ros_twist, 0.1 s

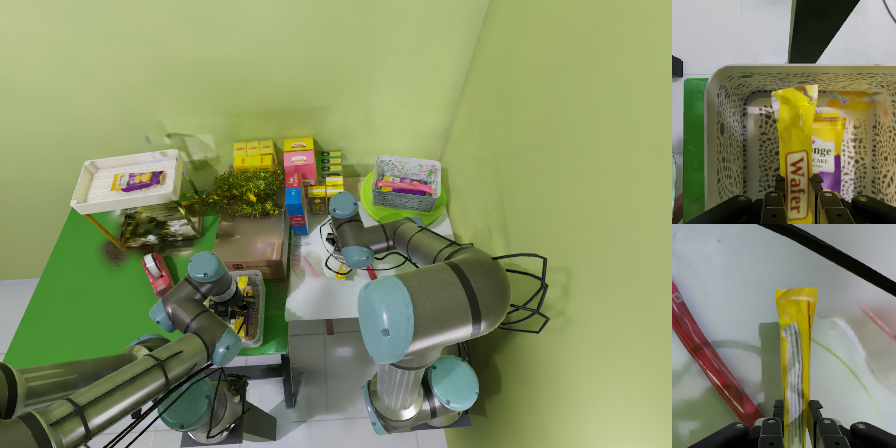R 447 -98 75, 12 -4 -99, 32 95 0, 21. L 264 251 65, 1 0 -100, 1 100 0, 21. Camera -135 -48 1098, 56 -1 -83, -6 -100 -2

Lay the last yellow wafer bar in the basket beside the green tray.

right_twist: {linear: {x: 0.000, y: -0.001, z: 0.056}, angular: {x: -0.01, y: 0.01, z: -0.14}}
right_gripper: {position: 0.022}
left_twist: {linear: {x: 0.001, y: 0.000, z: -0.025}, angular: {x: 0.00, y: 0.00, z: 0.00}}
left_gripper: {position: 0.021}
